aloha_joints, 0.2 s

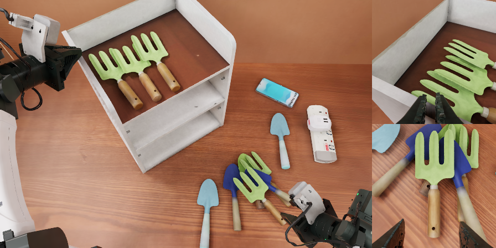R joints -30 45 32 -63 -38 -68, 166 -230 125, 48 43 -77, 67 -74 0, 46. L joints 20 90 104 -48 46 26, 420 284 414, 80 -46 -39, -51 -86 -1, 7. Camera 4 7 861, 48 5 -87, 4 -100 -3
[0.355, 1.574, 1.812, -0.831, 0.797, 0.462, 0.08, -0.530, 0.777, 0.550, -1.097, -0.663, -1.190, 0.50]

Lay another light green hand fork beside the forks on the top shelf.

[0.355, 1.589, 1.819, -0.849, 0.795, 0.463, 0.07, -0.501, 0.785, 0.446, -0.937, -0.701, -1.134, 0.43]
